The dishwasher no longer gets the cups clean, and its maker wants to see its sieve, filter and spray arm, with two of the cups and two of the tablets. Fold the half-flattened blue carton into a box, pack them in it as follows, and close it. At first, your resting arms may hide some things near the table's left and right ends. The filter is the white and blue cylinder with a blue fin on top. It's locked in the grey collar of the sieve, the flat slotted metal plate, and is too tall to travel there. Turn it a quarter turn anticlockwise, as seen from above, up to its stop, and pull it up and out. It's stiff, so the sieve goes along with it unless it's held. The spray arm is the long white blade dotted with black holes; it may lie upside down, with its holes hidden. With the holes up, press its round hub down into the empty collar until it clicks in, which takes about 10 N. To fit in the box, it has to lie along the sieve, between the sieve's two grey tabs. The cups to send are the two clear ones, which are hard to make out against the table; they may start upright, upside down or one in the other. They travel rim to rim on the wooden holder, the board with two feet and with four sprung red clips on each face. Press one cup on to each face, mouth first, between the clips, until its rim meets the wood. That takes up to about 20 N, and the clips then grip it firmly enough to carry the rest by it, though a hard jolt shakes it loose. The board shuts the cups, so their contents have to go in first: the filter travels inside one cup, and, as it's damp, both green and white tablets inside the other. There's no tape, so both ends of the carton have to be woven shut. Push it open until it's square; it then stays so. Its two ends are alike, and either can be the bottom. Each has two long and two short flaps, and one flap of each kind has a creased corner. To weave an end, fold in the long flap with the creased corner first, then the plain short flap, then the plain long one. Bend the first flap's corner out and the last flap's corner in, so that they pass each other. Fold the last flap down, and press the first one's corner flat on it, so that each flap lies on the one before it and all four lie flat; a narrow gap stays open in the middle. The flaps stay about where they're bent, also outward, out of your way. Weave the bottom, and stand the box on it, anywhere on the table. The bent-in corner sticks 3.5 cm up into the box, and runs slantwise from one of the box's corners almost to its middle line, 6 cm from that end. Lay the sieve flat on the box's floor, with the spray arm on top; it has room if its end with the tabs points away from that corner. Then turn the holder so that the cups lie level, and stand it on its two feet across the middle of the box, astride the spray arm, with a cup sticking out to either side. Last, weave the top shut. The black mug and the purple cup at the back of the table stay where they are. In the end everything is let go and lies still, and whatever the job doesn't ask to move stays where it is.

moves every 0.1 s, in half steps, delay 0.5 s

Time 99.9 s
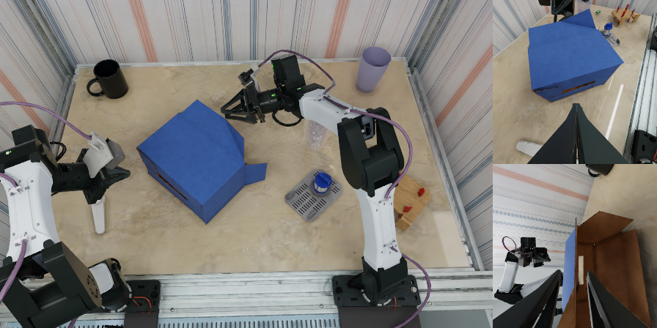C561 R482696396404525487521594525034 L433687348567563539550501414000

R453520493
R463522496
R468528501498502498500
R473528507
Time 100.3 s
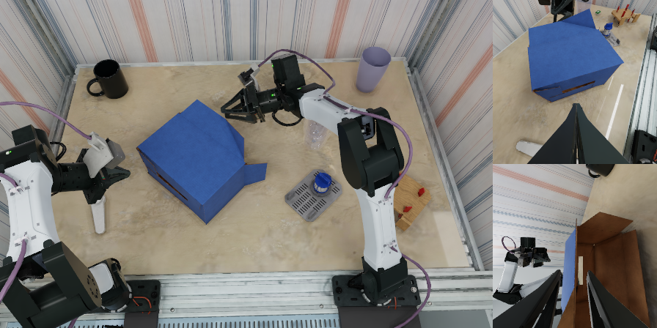C561 R480695396404526488521594528034 L433687348567563539550501414000

R473524507
R472524503
R474522501496500500500
R476520500
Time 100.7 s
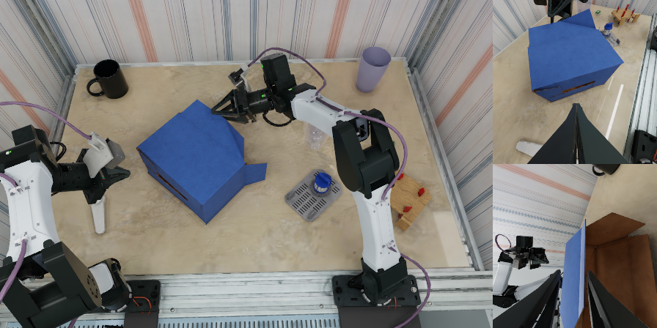C561 R475695394405527487522593530034 L433687348567563539550501414000

R476522500
R476522500494500501500
R482522502
R486520503
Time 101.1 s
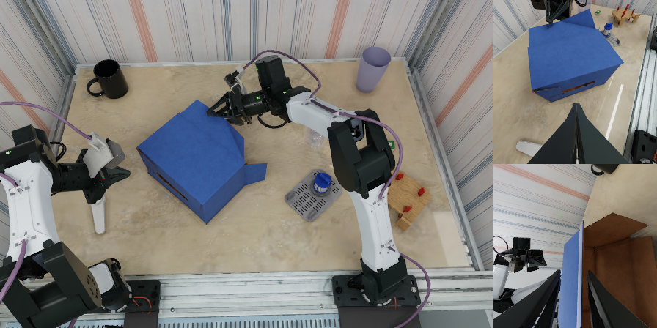C561 R472696394405527488523593530034 L433687348567563539550501414000

R492518505
R492516505
R492516505
R492516505
